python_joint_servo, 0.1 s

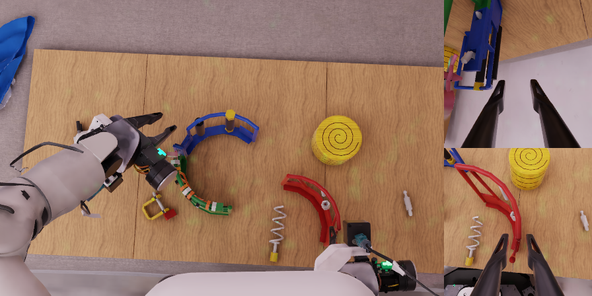R joints 28 -20 19 -50 1 -24 55, 179 -148 136, 72 2 -69, 2 -100 -1, 19. L joints -84 43 -114 10 88 1 -9, 344 113 126, 46 -51 -73, 69 72 -7, 27. Camera 141 26 1058, 18 0 -98, -3 -100 0
right.servo_j([0.486, -0.343, 0.326, -0.881, 0.017, -0.412, 0.954])
right.gripper.move(0.019)
left.servo_j([-1.460, 0.752, -1.992, 0.167, 1.529, 0.012, -0.155])
left.gripper.move(0.027)

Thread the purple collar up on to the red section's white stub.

right.gripper.move(0.020)
left.servo_j([-1.440, 0.736, -2.018, 0.193, 1.566, 0.032, -0.148])
left.gripper.move(0.028)
